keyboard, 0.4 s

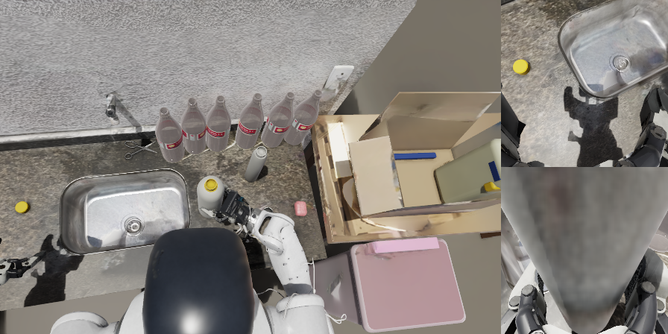R 2 1058 270, -88 11 46, 46 1 89, 85. L -485 989 109, 24 58 78, 96 -1 -29, 120. Camera 1194, 12 94 33, 99 -13 0

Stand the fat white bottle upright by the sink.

R> a1 r2 s12 q1 x40
